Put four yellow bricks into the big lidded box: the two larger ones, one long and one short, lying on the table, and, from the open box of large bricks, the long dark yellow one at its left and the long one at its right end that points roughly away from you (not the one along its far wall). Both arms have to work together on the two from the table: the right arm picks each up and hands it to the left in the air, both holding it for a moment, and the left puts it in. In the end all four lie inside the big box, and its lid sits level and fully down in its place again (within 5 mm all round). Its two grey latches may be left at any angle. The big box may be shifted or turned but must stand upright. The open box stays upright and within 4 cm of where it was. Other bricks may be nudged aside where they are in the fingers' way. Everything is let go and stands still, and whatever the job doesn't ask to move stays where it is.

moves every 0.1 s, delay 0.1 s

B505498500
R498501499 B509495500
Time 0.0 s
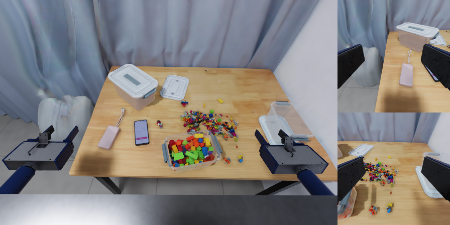C552 R600636337501537593600497500086e611620194 L399633338499535594600502500086e399621194 E500550

R498501499 B513493500
B516491500
B517490501
B517490501
B517490500
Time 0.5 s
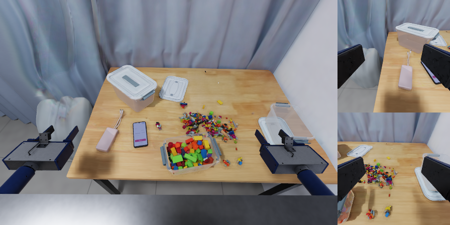C551 R601636341500537593600497501086e612620197 L399633339498535594600502501086e401622195 E500550

B517490500
B518490501
B518490501
B518490500
B517490500
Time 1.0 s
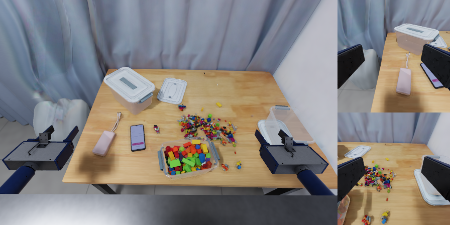C552 R603637331501537593600497500086e613621187 L402634332499535594600502500086e401623189 E500550

B517490500
B517489500
B517489501
B517489501
B517490500
